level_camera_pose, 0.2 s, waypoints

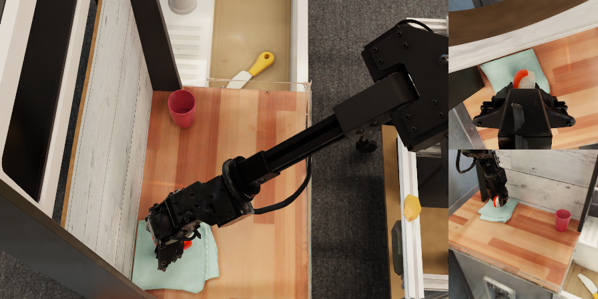R -68 734 169, -16 99 4, 34 1 94, 30. Camera 782, 0 93 38, 100 0 0
R483683292484599504534501594030

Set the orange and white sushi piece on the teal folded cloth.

R484689290485599505535501594019
